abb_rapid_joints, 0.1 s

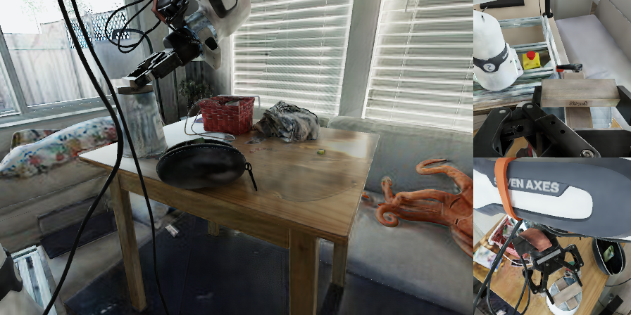R joints 15 13 -4 -100 22 57 22, 346 169 163, -85 15 -50, 17 98 0, 75. Camera 97 -441 231, 62 68 -38, 73 -68 -2
MoveAbsJ [14.9,13.4,-4.3,-100.1,21.7,57.3,22.2], vmax, fine, tool0;
g_MoveTo 75.3;

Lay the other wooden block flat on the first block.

MoveAbsJ [14.9,13.4,-4.4,-100.1,21.7,57.3,22.2], vmax, fine, tool0;
g_MoveTo 87.8;
